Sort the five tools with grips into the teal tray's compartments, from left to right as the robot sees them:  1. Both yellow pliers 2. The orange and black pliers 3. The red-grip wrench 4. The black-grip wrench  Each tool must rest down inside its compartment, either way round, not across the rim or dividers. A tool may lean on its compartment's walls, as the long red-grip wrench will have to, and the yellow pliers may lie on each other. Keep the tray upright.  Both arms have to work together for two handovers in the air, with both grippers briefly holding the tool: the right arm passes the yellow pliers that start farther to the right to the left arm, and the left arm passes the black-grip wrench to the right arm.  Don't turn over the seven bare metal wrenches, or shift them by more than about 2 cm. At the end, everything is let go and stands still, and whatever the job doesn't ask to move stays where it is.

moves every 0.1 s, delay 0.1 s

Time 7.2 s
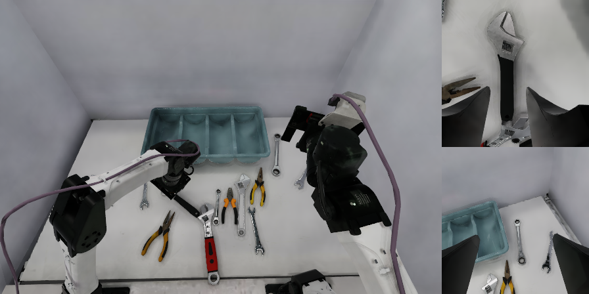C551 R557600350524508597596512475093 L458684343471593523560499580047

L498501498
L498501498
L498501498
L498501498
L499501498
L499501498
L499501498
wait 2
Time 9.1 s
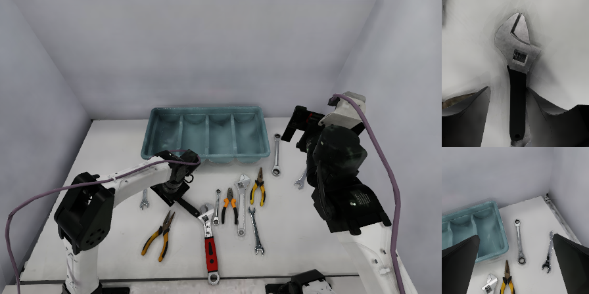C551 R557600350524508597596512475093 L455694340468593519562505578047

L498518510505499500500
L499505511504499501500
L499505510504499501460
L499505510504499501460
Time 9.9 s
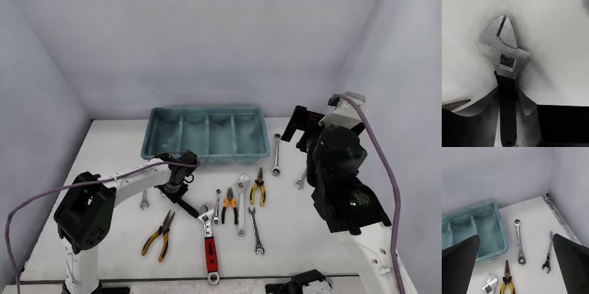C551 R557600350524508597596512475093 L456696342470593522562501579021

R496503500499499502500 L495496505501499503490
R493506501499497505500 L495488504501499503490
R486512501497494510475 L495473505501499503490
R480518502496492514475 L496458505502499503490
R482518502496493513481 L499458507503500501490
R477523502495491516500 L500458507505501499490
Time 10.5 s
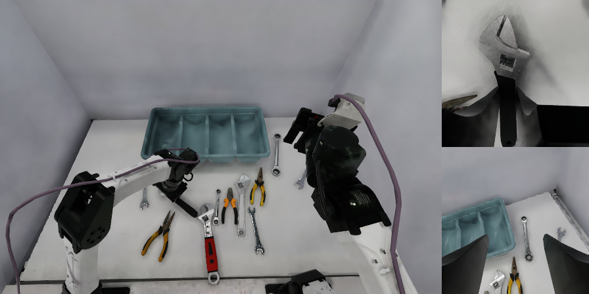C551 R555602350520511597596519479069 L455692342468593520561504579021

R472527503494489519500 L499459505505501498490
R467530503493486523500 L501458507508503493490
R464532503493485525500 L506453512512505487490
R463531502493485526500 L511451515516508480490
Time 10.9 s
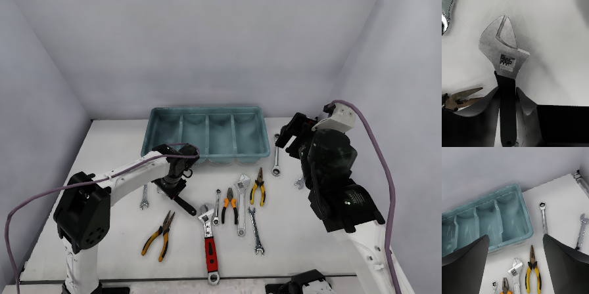C551 R548609351508518598593533486069 L455688342468593519562505578021

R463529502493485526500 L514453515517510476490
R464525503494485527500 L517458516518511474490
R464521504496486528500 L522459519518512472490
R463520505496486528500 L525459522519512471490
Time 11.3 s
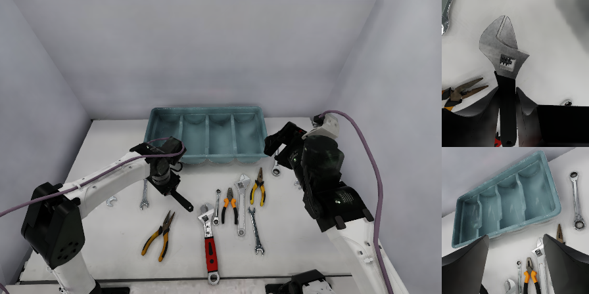C551 R538620351490527596585552494069 L454679342486595528567488574021

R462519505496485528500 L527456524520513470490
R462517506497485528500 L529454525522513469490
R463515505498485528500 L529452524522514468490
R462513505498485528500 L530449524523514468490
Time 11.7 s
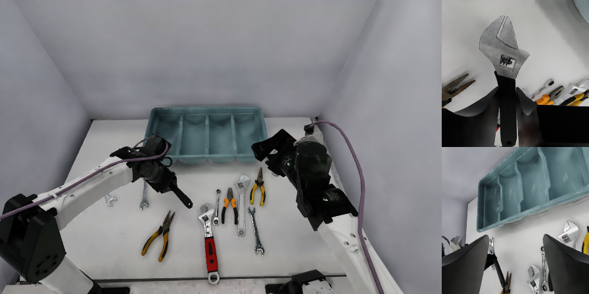C551 R528630351472531591570571498069 L457675344509593536568468566021

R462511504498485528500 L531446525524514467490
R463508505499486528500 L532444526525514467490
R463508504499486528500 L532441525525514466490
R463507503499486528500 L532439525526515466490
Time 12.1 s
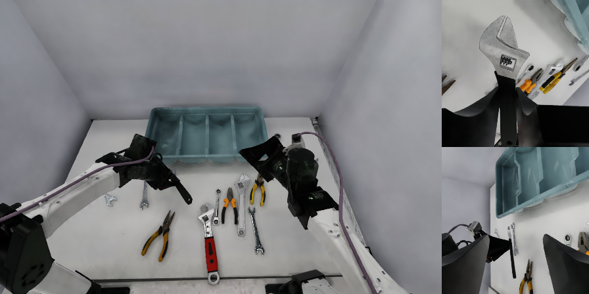C551 R519639352454528584551586499069 L460671347532585543563447557021

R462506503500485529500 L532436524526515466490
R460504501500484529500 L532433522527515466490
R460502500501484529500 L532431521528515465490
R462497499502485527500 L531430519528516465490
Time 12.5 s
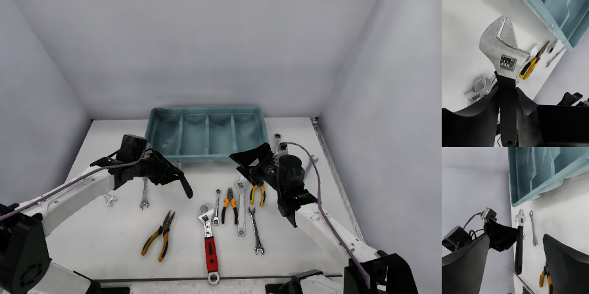C551 R510649354440522577529596495069 L465666352554570547552429546021

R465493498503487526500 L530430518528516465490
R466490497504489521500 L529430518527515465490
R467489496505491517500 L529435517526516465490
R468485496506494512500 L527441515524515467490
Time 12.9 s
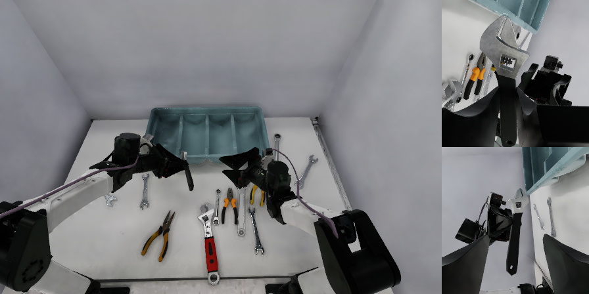C551 R500654354429512569510599493069 L470657356573547550536412531021

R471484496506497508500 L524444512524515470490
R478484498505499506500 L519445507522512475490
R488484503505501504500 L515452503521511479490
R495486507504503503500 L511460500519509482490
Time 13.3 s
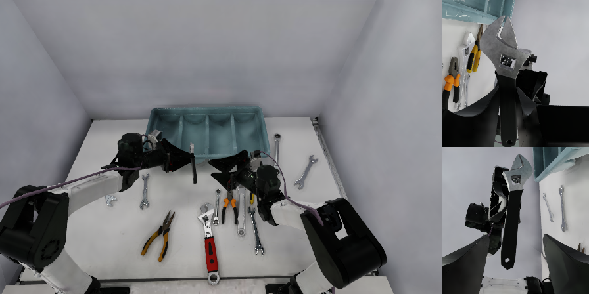C551 R491653351424507564504600494069 L475653361584526547518404521021

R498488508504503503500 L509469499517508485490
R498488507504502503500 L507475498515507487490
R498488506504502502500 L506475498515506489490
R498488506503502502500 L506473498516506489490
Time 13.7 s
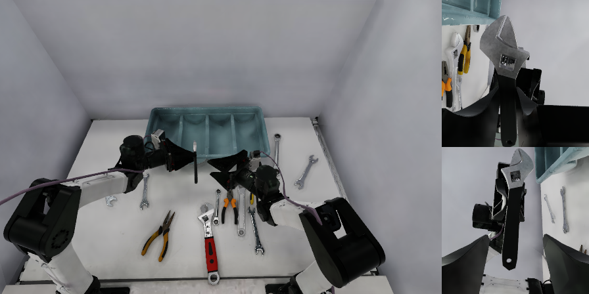C551 R491653352424506565503600495069 L477654362588517545511402516021

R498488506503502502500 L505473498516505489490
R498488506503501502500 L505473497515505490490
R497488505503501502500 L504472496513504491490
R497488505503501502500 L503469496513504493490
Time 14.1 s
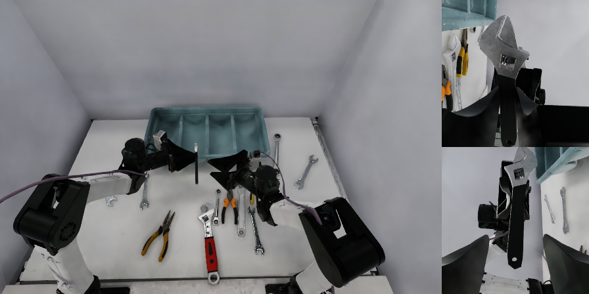C551 R491653352425506565503600495069 L478656363589512544507401513021

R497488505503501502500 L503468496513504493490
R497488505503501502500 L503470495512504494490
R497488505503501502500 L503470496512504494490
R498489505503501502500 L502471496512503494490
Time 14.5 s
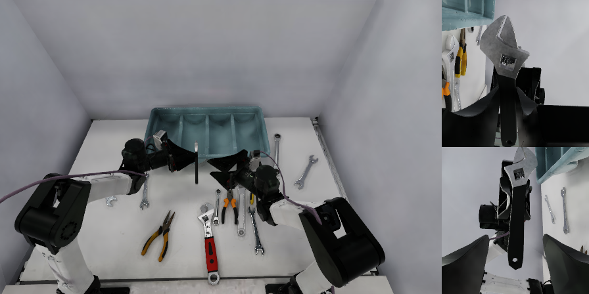C551 R491652352425505565503600495069 L478655363589511544506401512021

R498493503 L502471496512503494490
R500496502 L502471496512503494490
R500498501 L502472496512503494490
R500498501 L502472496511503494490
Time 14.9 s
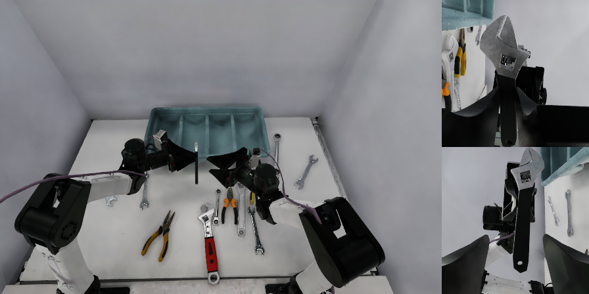C551 R490651353425503566502600497069 L478655363590510543505401512021

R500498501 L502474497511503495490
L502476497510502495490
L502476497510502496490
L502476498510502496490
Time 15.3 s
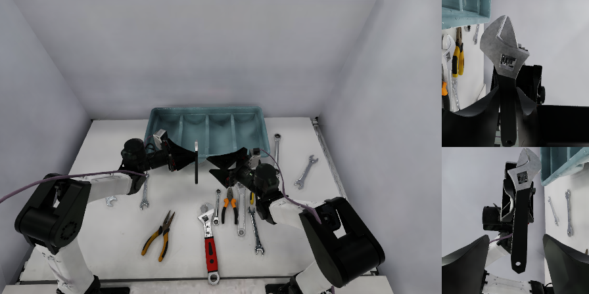C551 R490651353425503566502600497069 L478654363590509543504401511021

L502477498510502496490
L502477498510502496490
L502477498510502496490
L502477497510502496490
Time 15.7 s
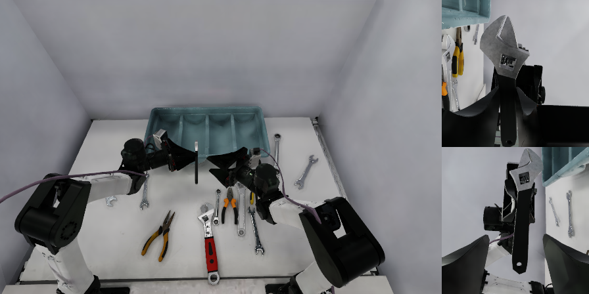C551 R490650353425503566501600497069 L478654363590508543504401511021

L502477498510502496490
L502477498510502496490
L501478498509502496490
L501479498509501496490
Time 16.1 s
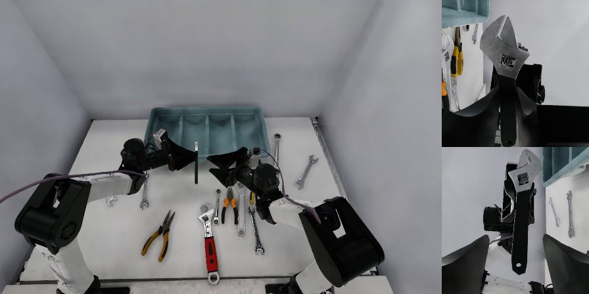C551 R490650353425502566501600498069 L478653362590508542504401510021

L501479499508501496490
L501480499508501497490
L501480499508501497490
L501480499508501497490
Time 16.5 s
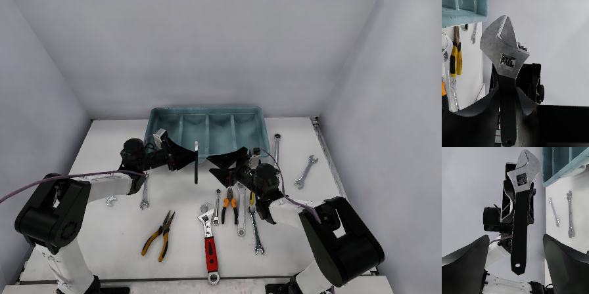C551 R490650353425502566501600498069 L478653362590507542503400509021

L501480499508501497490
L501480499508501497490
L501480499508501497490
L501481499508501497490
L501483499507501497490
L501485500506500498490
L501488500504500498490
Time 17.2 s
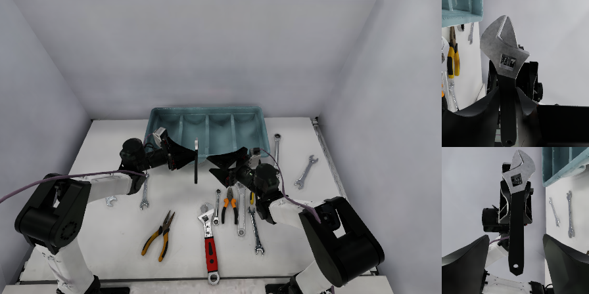C551 R490650353425502566501600498069 L479651362591504542502400505021

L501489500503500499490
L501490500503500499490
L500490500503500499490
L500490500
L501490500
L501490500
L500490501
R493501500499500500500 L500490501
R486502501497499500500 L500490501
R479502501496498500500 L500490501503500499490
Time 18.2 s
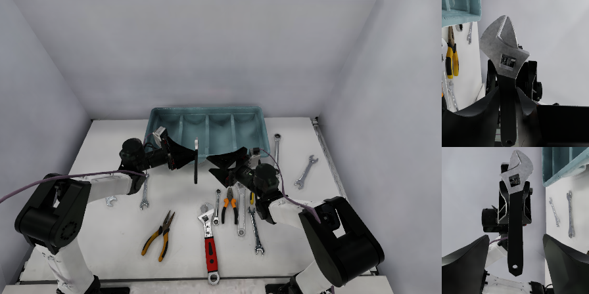C551 R489650353425502566501600498069 L479650362591503541502400505021

R478503501495498499500 L500490501503500499490
R481505501495500499500 L501490501
R483507501495501499500 L501490501
R486508501496502499500 L500490501503499499490
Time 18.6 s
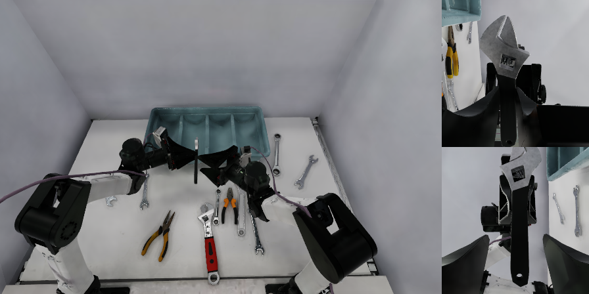C551 R482649353423503563500600496069 L479650362591503541502400505021

R487507502497502499500 L500491501
R493505502498502499460 L500491501
R497504503498502499460 L500491501
R501503503498501499460 L500491501
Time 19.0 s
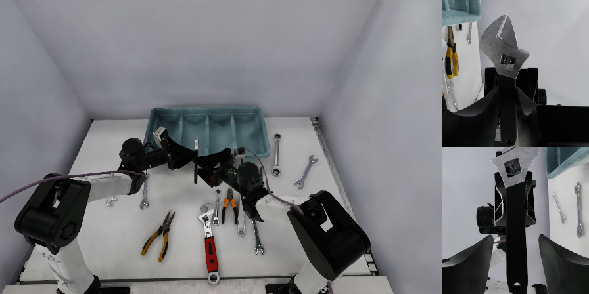C551 R477650352423504564501600495044 L479650362591503541501400504021

R502504502498501499470 L500491501
R501503502498501499474 L500492501
R501503502499501499477 L500492501
R501503502499501499477 L500492501
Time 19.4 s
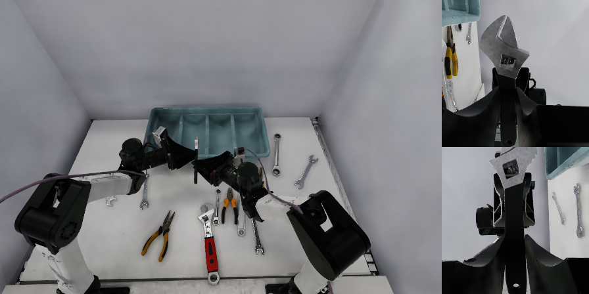C551 R477650353423504564501600494024 L479650362591503541501400504021

R502503502499501499477 L500492501
R501503502 L500492501
R501503502 L500492501
R501503502 L500492501
R501503502 L500492501
R502503502 L500493501502500499533
R502504501 L501493501502500500533
R502504501 L501495500502500500531
L501503500
R502500501 L501505500
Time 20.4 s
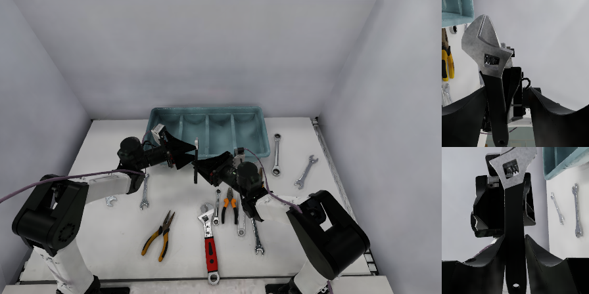C551 R477651353423505564501600493024 L479647362591500542500400501054

L501505501
L501505500
R509500501 L492505500
R516500502 L483505500
R523501508500500496490 L475506497
R530502514500500492490 L468507495
R534503521500501484490 L469513487499500507533
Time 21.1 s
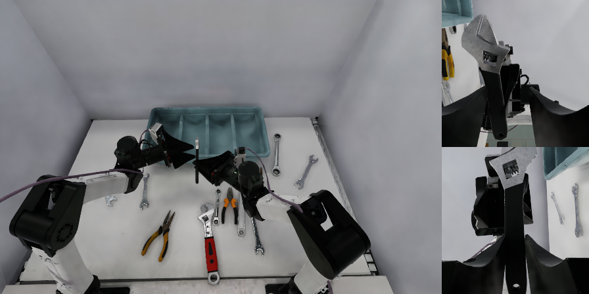C551 R480652354424507564503600492024 L475645362591499542500400499054

R530493522504498480490 L477526477497502513533
R524481521508495477490 L485539467496503521524
R524476521510493475490 L486548463495503527500
R526480520510493473490 L485555461494502531500
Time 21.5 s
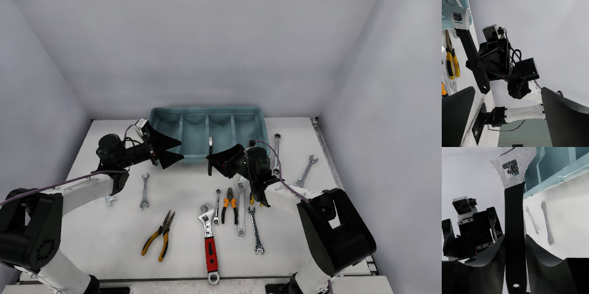C551 R490657364430525566522597486024 L467639358590501544507401488086

R527486521508493471490 L483561460493502533500
R528492520506493470490 L482568460491500535500
R519496511504493478490 L486567469488500528500
R520504513503494477490 L487568466487500528500
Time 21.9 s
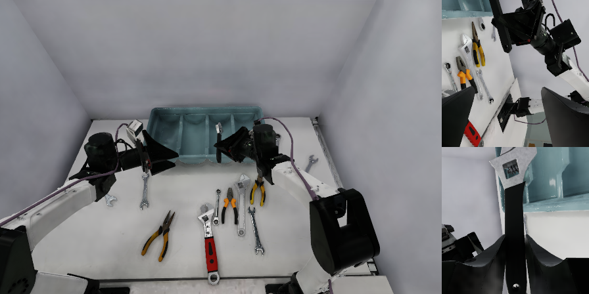C551 R497651374435537567545589494024 L463640349587519546531407478086

R523512516501496475490 L486567463488500530500
R528510525501497472490 L486566456490501533500
R532503531504497470490 L485561451492502535500
R535501532504497469490 L483561451493501536500
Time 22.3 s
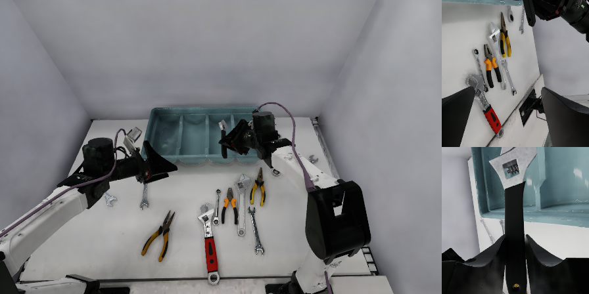C551 R502654380443552564564577495024 L461646342579536549552418477086

R526501519503497477490 L484560462490501529500
R526504518502497477490 L482563462489500529500
R528505518501498476490 L480563461490500531500
R531502527503498472490 L480563454491500535500
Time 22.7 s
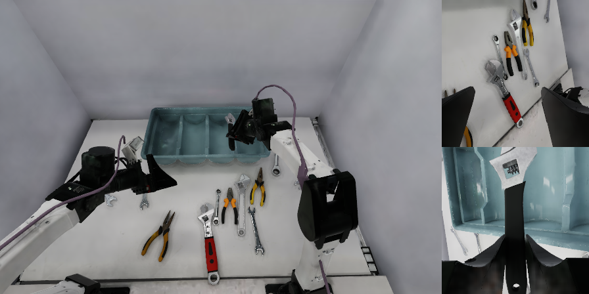C551 R508655388455562564580560498024 L458651333569550552569432473086

R534500532504498470490 L480559450493500537500
R537501531503498469490 L476558453494499538500
R538502530502498469490 L471562455494498540500
R531502519501499477490 L472558466491497533500
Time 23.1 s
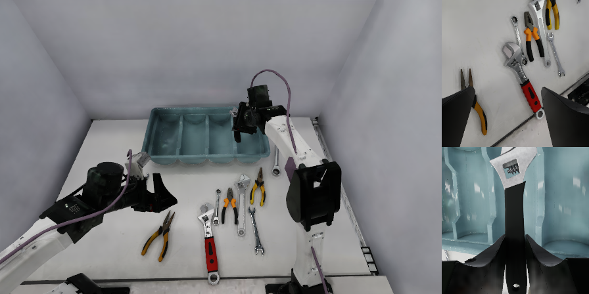C551 R514656399471570566593537501024 L458656322556561555582452469086

R531503516501499477490 L470557467492497534500
R531503515501499477490 L469555466494496535500
R529498520502499478490 L469556463495497537500
R527498521503499480490 L470554462495498536500
